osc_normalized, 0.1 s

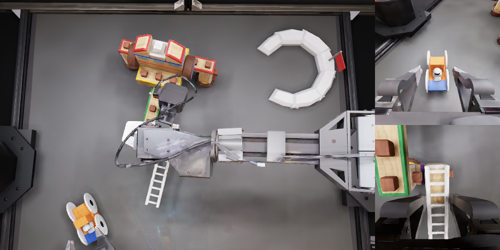R 55 44 72, 14 -8 -99, -25 -97 4, 31. L -151 218 84, 70 38 -61, 48 -88 0, 54. Camera 3 0 712, 14 0 -99, 0 -100 0

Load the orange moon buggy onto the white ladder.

[0.000, 0.000, 0.000, 0.000, 0.000, 0.000, 1.00, 0.026, 0.014, -0.022, 0.000, 0.000, 0.000, -0.97]
